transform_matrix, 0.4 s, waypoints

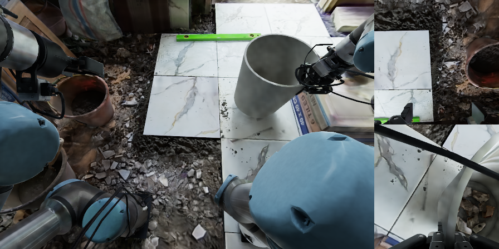R 463 -378 273, 4 15 -99, 86 50 11, 7. L 374 317 431, 49 -1 -87, 0 100 -1, 87. Camera 68 9 770, 43 5 -90, 6 -100 -2
right matrix: -0.509 0.860 0.035 0.463 0.853 0.499 0.153 -0.378 0.114 0.108 -0.988 0.273; gripper: 0.007
left matrix: -0.870 -0.001 0.493 0.374 -0.004 1.000 -0.006 0.317 -0.493 -0.007 -0.870 0.431; gripper: 0.087

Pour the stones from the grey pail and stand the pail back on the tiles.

right matrix: -0.565 0.825 0.018 0.450 0.817 0.556 0.155 -0.379 0.118 0.102 -0.988 0.275; gripper: 0.000
